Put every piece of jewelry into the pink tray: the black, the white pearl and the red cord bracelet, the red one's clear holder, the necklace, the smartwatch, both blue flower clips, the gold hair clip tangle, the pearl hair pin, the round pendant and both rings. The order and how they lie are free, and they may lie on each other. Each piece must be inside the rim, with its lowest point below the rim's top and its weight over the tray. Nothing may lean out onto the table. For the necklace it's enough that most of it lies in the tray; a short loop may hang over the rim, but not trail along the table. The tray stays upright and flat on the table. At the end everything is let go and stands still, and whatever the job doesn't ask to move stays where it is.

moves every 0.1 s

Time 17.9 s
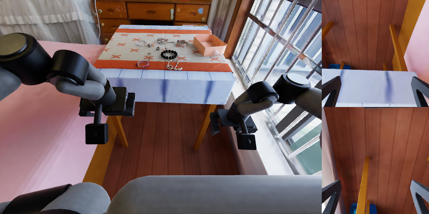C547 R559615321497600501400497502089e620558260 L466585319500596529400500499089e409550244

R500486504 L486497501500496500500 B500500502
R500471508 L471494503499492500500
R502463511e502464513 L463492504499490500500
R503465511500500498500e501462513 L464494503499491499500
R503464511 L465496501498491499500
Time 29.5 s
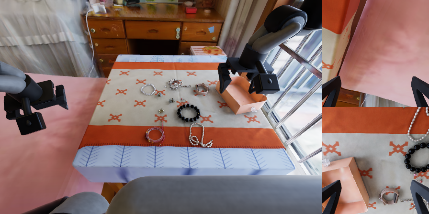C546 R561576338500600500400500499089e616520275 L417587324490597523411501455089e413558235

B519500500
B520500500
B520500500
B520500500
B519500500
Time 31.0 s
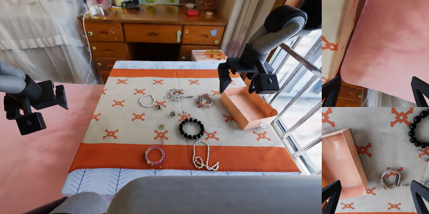C546 R558575338500600500400500501089e612519274 L414586327490597523410501457089e408557238

B520499500
B515499500
B510499500
hold
hold
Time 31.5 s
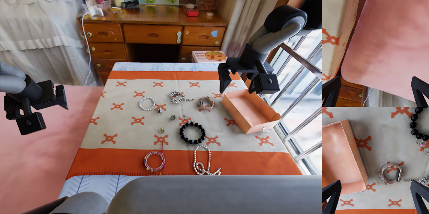C547 R559575337500600500400500500089e614518274 L415585324490597523410501456089e411556235

hold
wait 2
R492507493500502499491
R483515486499504499491
R477520479499504500460
R480519481500505500463e500495494
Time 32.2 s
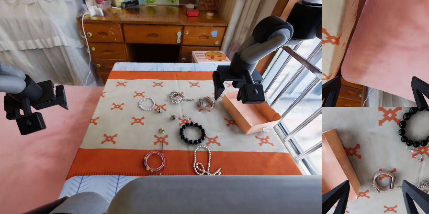C547 R552580332500600500400500504057e614519273 L415585324490597523410501456089e411556235

R482520481500505500467e499495495
R481517482500505499487
R488506491501503500500
R490509490500502500500
R489511491501503500500
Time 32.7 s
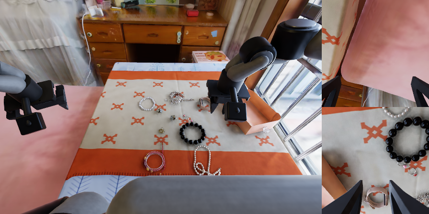C547 R545587325500600500401500511034e613518272 L415585324490597523410501456089e411556235

R486512487500503500500
R492507492e496494501
R494505494e495492501
R493502497501501500500
R492502499
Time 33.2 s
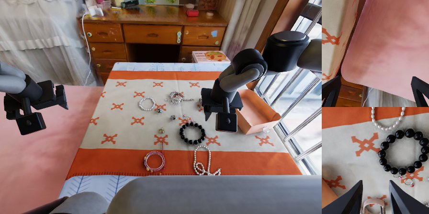C547 R541591321500600500401500515034e613518273 L415585324490597523410501456089e411556235

R493505494500501500500
R494503495
R495502496e496494501
R495502496e496492501
R496501499501501500500
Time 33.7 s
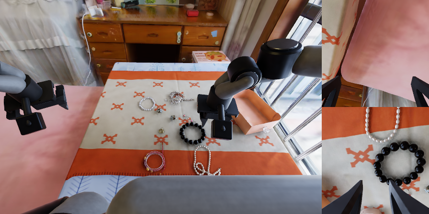C547 R539594318500600499401500516034e612517273 L415585324490597523410501456089e411556235

R497500502
R497502499
R498501498
R498500499
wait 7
R501511500
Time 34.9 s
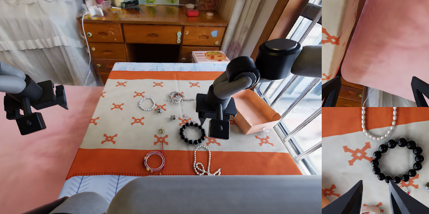C547 R538594319500600500401500517034e611517274 L415585324490597523410501456089e411556235

R501522499
R501529498499501500500
R502529499
R502522501
R501518500
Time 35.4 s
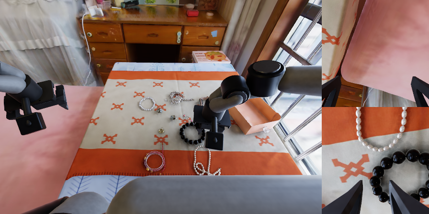C547 R538606318500600500401500517034e611523276 L415585324490597523410501456089e411556235

R501510502
R502506501
R502502501
R502502501e498496501
R502501501500501499495e498496501
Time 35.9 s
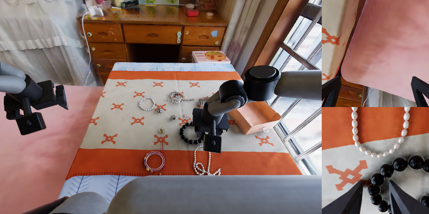C547 R538609318500600500401500517033e611524277 L415585324490597523410501456089e411556235

R502500502500501499495
R502499502500501500490
R502499501499501500490
R503499501500501499490
R502499501500500499490
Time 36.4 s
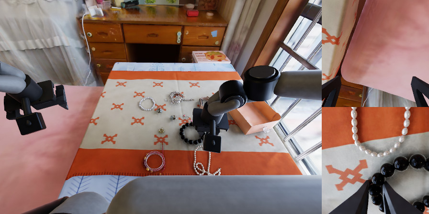C547 R538609318500600500402500518017e611524277 L415585324490597523410501456089e411556235

R501499501500500500491
R501499501500500500492
R501499501500500500495
R500499501500500500495
R500495501500500500505
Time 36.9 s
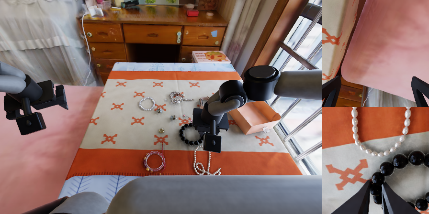C547 R538609318500600500402500518015e611523277 L415585324490597523410501456089e411556235

R500491500
R500481500
R500474500
R500470500
R500471500
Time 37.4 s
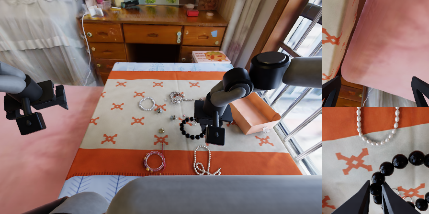C547 R538599319500600499402500518015e611519275 L415585324490597523410501456089e411556235

R500482499
R500492499
R500498498
R500499497
R500499497
R500499497
R500499498
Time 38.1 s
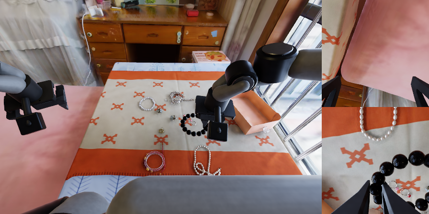C547 R538596319500600500402500518015e611517274 L415585324490597523410501456089e411556235

hold
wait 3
R509492505500504500500
R518484509500508500500
R527483515501510499500
R530486518501511499500
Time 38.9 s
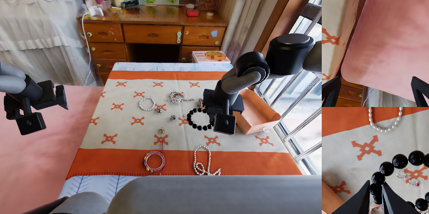C547 R544591321500600499404500526015e612514270 L415585324490597523410501456089e411556235

R532492518500511499500
R532495517500511500500
R532497517501511500500
R532499517501511500500
R531499517501511500500
